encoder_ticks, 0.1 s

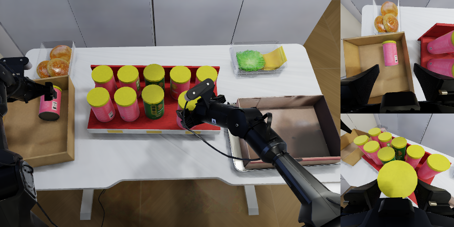R joints 26 88 -69 26 30 -29, 375 -50 194, 55 49 -68, 63 -78 -5, 68. L joints 22 106 -96 -13 65 21, 426 414 170, 39 1 -92, 6 -100 2, 88. Camera -7 1 846, 48 1 -88, 1 -100 0
2341,3049,1265,2348,2393,1714,68,2300,3252,953,1904,2787,2288,88

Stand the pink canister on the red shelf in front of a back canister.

2345,3089,1260,2331,2338,1712,63,2294,3303,910,1951,2796,2235,88
